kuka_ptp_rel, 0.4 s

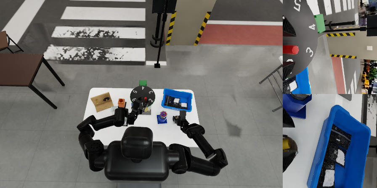R joints 15 -63 7 -114 -70 33 -17, 434 -361 123, 67 12 -74, 14 -99 -3, 46. L joints -50 37 -64 -129 79 29 62, 485 -40 367, 85 -39 -35, -42 -91 1, 48. Camera -106 -16 1473, 51 0 -86, 2 -100 1

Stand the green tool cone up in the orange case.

R: PTP_REL {A1 8.45, A2 -0.70, A3 -3.22, A4 -5.91, A5 4.61, A6 -8.54, A7 2.73}
R: GRIP(49.7)
L: PTP_REL {A1 0.08, A2 0.36, A3 0.19, A4 -0.68, A5 0.33, A6 0.09, A7 0.33}
L: GRIP(48.2)
